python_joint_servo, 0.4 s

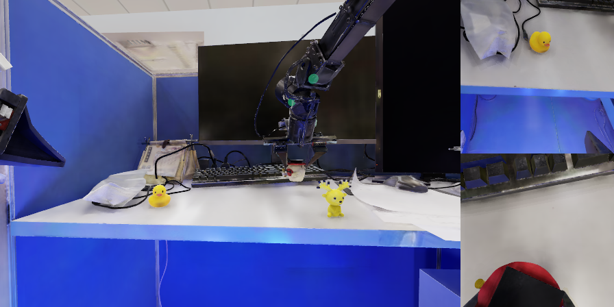R joints 17 124 97 -29 15 19, 529 -181 78, 57 -8 -82, -11 -99 2, 50. L joints -31 2 4 -26 -13 -19, 205 229 105, 86 -27 -43, -19 -96 22, 88. Camera -39 -3 129, 100 -1 -4, -1 -100 0
right.servo_j([0.294, 2.162, 1.689, -0.512, 0.254, 0.338])
right.gripper.move(0.050)
left.servo_j([-0.547, 0.041, 0.075, -0.458, -0.235, -0.328])
left.gripper.move(0.088)

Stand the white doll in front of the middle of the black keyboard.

right.servo_j([0.283, 2.164, 1.686, -0.456, 0.042, 0.048])
right.gripper.move(0.009)
